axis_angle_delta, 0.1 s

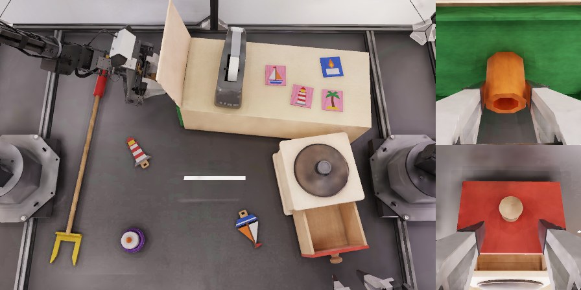R -214 -258 107, 53 9 -85, -17 99 0, 44. L 229 102 63, -10 -92 -37, -99 11 0, 32. Camera -161 4 795, 30 -1 -95, 0 -100 1

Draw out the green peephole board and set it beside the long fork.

right position: 0.0 0.0 0.0; gripper: 4.4
left position: 0.1 1.0 0.1; rotation: 0.37 -0.07 0.93 0.2; gripper: 1.2
